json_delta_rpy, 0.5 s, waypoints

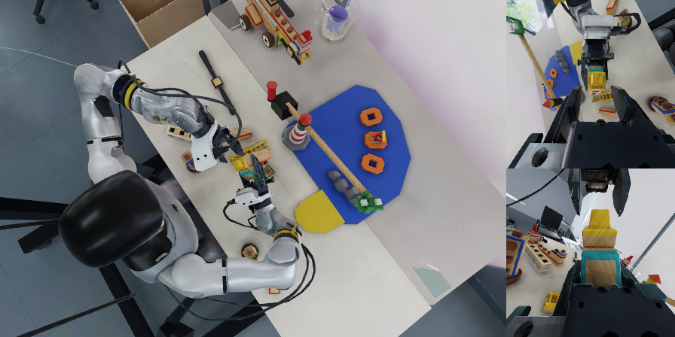R 262 3 163, 31 93 19, 80 -36 48, 31. L 231 17 227, 18 -63 -75, -80 35 -48, 43. Camera 177 -135 900, 11 15 -98, 78 -63 0

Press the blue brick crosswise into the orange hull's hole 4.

{"right": {"position": {"x": -4.0, "y": 2.8, "z": 0.8}, "rotation": {"roll": -0.6, "pitch": -2.1, "yaw": 2.7}, "grip": 0.00}, "left": {"position": {"x": -34.4, "y": 70.8, "z": -7.0}, "rotation": {"roll": -4.3, "pitch": 13.4, "yaw": 6.3}, "grip": 0.53}}
